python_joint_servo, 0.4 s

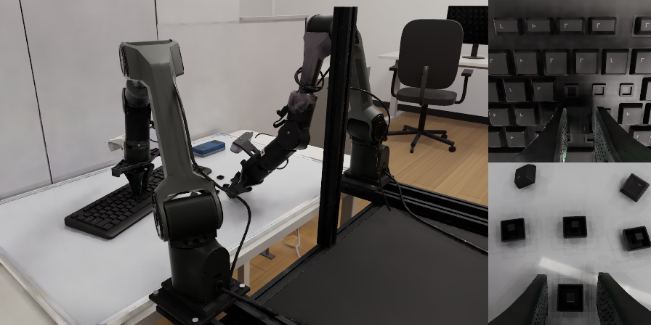R joints 71 111 -33 69 -38 -23, 223 -38 32, 66 23 -72, 34 -94 1, 30. L joints -26 121 -85 6 54 -45, 389 136 48, 6 3 -100, 26 -97 -1, 15. Camera -427 667 480, 61 -70 -36, -75 -66 0
right.servo_j([1.248, 1.939, -0.571, 1.207, -0.665, -0.403])
right.gripper.move(0.030)
left.servo_j([-0.457, 2.117, -1.483, 0.108, 0.935, -0.784])
left.gripper.move(0.015)

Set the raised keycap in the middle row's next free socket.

right.servo_j([1.245, 1.980, -0.574, 1.154, -0.684, -0.336])
right.gripper.move(0.031)
left.servo_j([-0.464, 2.119, -1.478, 0.119, 0.931, -0.796])
left.gripper.move(0.007)
